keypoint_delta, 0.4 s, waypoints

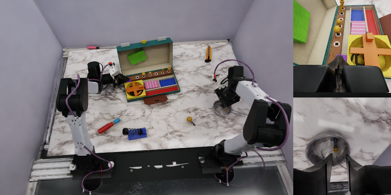R 411 839 417, 10 96 25, 90 -19 38, 30. L -125 830 579, 94 15 30, 30 8 -95, 0. Camera 890, -1 88 48, 100 2 0

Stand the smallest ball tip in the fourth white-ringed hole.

R500526501499499500491502497 L500510495498506501497509501
